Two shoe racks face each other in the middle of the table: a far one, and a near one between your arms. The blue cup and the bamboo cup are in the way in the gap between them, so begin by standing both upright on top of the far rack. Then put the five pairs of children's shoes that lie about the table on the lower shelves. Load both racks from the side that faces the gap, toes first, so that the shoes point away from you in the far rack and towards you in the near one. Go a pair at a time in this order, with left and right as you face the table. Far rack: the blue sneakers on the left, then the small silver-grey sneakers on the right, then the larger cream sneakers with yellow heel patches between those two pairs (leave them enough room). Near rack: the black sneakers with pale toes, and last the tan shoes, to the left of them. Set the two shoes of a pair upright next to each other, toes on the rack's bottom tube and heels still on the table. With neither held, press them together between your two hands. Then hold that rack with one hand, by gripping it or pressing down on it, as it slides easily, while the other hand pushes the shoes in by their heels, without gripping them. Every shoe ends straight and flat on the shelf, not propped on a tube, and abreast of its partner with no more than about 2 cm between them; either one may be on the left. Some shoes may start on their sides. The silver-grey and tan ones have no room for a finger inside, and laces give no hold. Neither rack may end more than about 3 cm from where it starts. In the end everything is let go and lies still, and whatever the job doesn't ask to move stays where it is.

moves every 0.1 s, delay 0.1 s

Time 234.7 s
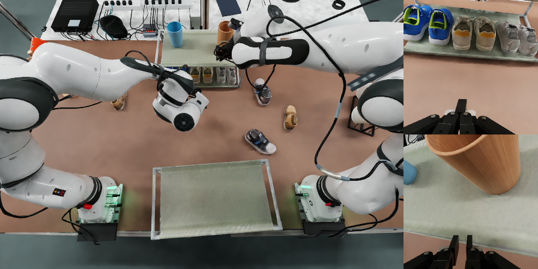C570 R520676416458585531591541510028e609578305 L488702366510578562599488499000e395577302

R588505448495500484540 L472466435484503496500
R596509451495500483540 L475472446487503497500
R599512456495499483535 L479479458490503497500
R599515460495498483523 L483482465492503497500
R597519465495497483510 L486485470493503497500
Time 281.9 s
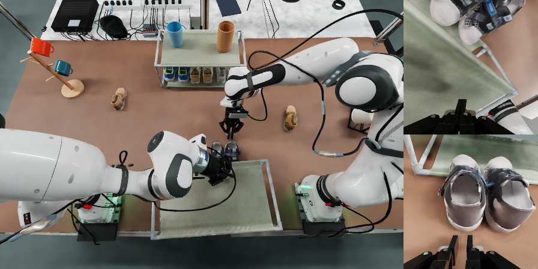C570 R534727330496569427401486493016e609598326 L528678274567572486552467579000e397566264

L501514501
Re509503506 L502518501
Re511504507 L503520501
L504520502
R497504499 L506518502
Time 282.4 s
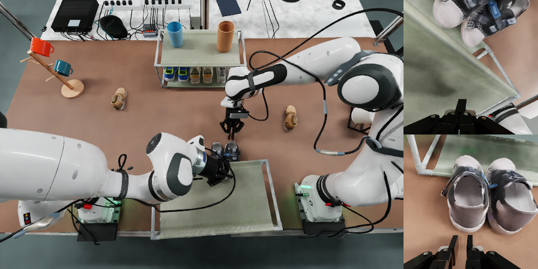C570 R535726329497569428401486491016e610598327 L526681274568572485552467579000e398566264

R495509496 L507516503
R493513491 L508514504
R492515488e506513511 L509513505
R494512485e508510510 L510512506
R495508483 L510513507
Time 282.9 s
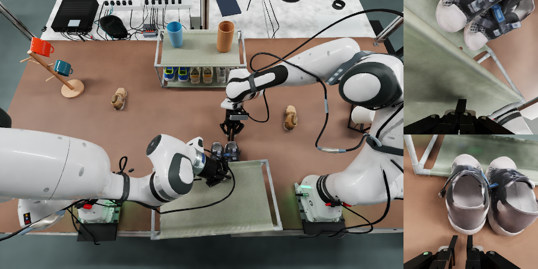C570 R534729327496569428401486492016e611599328 L525684274568572485552467579000e399567265

R497503483 L510513507
R499500483 L510513507
R500498481 L509513507
R501497480e510496500 L509513507
R502495479500501499500e511495500 L508513506
